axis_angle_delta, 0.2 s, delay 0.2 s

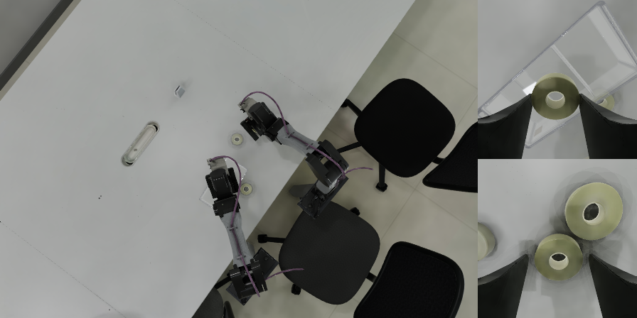R 384 -262 22, 48 -5 -88, -9 -100 0, 79. L 330 23 85, 41 -26 -88, -54 -84 0, 59. Camera 261 7 1466, 6 -7 -100, -76 -65 0

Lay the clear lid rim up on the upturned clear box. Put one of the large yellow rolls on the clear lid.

right gripper: 2.0
left gripper: 7.6
